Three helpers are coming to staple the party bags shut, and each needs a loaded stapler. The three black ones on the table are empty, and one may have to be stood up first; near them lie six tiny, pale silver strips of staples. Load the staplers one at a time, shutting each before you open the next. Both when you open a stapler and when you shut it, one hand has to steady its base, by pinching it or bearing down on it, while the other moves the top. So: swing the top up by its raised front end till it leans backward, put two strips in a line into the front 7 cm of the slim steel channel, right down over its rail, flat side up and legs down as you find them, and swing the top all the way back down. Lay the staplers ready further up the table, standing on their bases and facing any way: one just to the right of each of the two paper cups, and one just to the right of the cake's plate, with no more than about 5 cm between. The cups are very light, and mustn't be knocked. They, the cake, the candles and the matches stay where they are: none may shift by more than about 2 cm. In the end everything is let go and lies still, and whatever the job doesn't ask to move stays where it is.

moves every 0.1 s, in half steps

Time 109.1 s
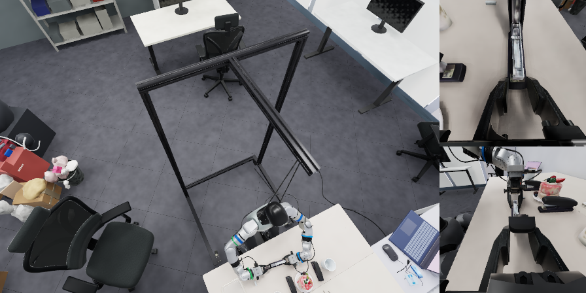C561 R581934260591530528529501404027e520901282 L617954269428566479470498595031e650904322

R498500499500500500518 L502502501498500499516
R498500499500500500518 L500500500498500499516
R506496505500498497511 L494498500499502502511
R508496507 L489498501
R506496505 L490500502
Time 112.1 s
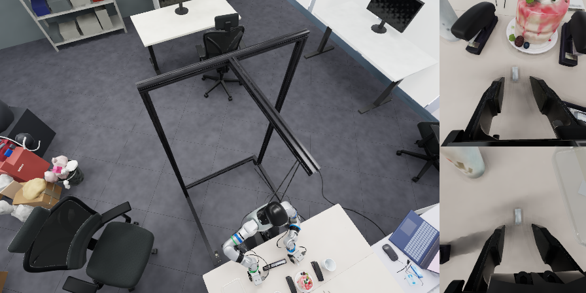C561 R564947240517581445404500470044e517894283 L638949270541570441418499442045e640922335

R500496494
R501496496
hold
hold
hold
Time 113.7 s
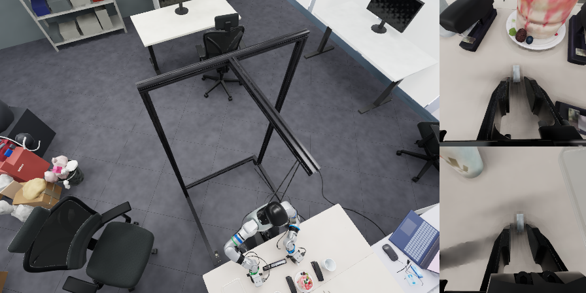C561 R565951237518581444405500469025e519899282 L639954269542569441418501442026e639923336

R494504500
R496504502
R496502502
R496502502
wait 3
R499502502500500500474 L500500500499500502474
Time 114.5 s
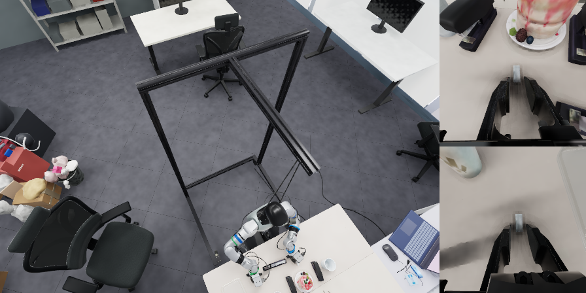C561 R565951237518581444405500470018e519899283 L639954269542569441418501442019e639923336

R499502502500500500474 L500500500499500502474
R499502502500500500489 L502500501500500500488
R499502502502500501491 L502500501500500500491
R499502502502500501491 L502500501500500500491
R499502502502500501491 L502500501500500500491
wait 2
R498474506496496499491 L494486500503512500491
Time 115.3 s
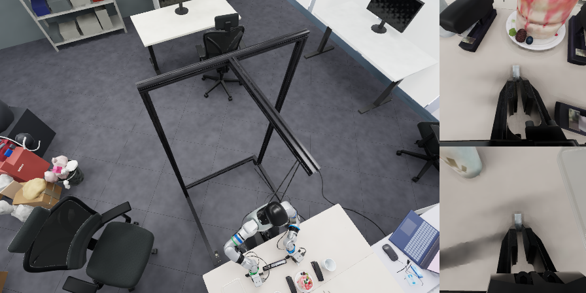C561 R564951237517581443405499469009e518896283 L639954269541569441418500443009e640922336

R497448513491492498491 L490470499504524498491
R502404534479476487491 L474468496510550498491
R511372545467464477491 L461472495514568499491
R532366555470442474491 L454482497517578496491
R574358546472424465491e456482587 L452486500517582496491
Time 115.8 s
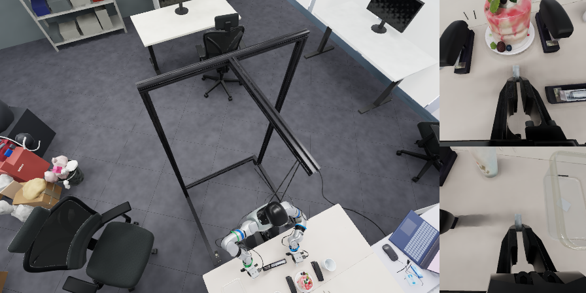C561 R561930245534571438417492445009e515869289 L635947267518572433402507482009e649914335

R571378541483426464491e422594602 L452490503517582493491
R535456576513430482491e381678587 L455490506516582490491
R505514592527424515491e419662538 L460490503513580488491
R500538588534426525491e455626487 L466490502510578485491
R506540575532428530491e487566451 L469490502509578484491
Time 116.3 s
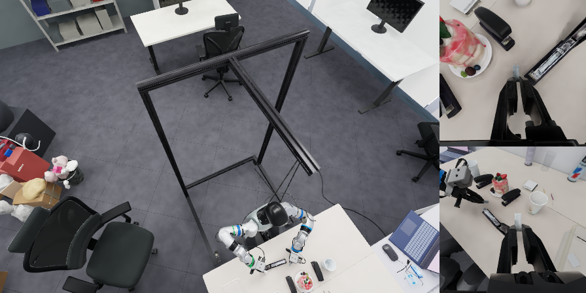C561 R574909256573560467462496408009e509872300 L626943268481578441412513546009e655901330

R518512556520428528491e506518436 L472490502505576483491
R528514541513428530491e530464423 L473488498502576483491
R536520532509428535491e553424424 L473486498500576482491
R549526508501438533491 L477488496496570483491
R558532492492448530491 L481492497496562486491
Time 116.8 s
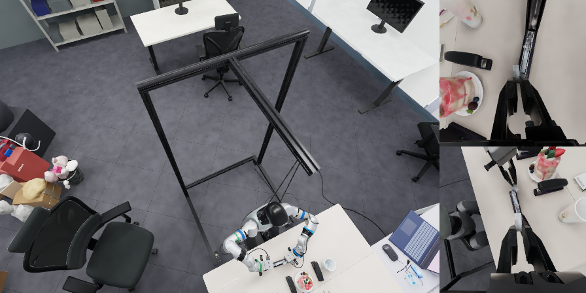C561 R581915264559580511514503401009e518866284 L619941268461583460454520587009e656891325

R553530482489464525491e589478453 L484504500495544490491
R536530483488476516491e550540467 L487510499495528493491
R526508486489488504491e521550492 L494508498495512496491
R530474481484490494491e509530511 L501500496
R530460484485490490491e513504519 L505496491
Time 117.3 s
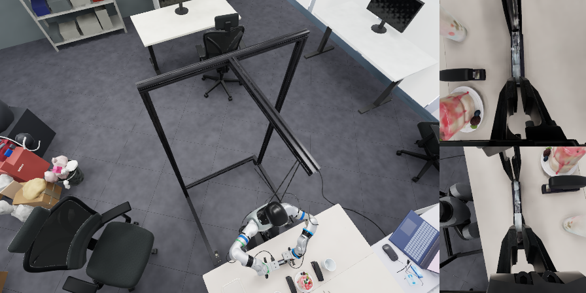C561 R585921262547587515527502404009e527868275 L616943269457584466471523593009e656891324

R515482495494494495491e511504518 L505494491
R510488498497496495491e508504521 L505494491
R510490498497496495491e508504521 L505494491
R508492499e510504519 L505494491
R506494500e510504519 L504494493
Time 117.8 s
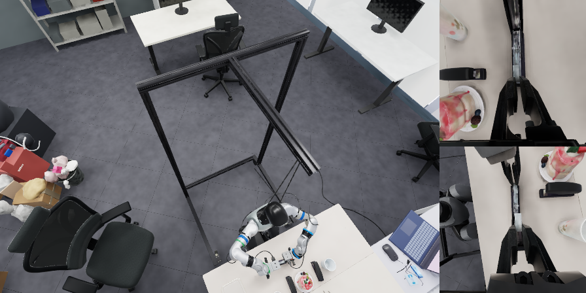C561 R587920262549586514529499404009e527868275 L617943268458584466471523593009e656891324

Re510504519 L500494494
Re510506519 L500496497
Re510506519 L500496497
Re510506519
Re510506519
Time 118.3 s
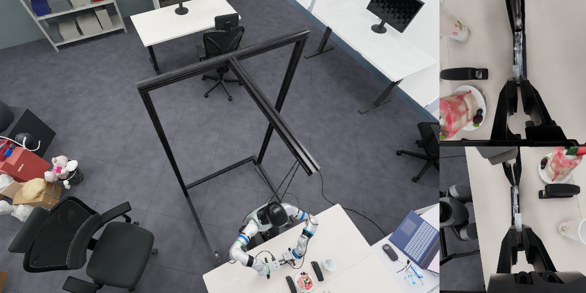C561 R587919262549586514529499404009e527868275 L617942268458583465471524592009e656891324

Re510506519
Re510506519
L500508500499502502491
L501514498497504500491
L500518500
L500518503
L500516506
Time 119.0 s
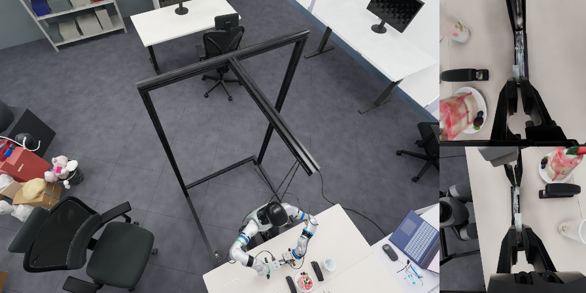C561 R587920262549586514529499404009e527868275 L617943267457582464472526592009e655892324

L499514507
L498512509
L498510511
L498510514
L499510513
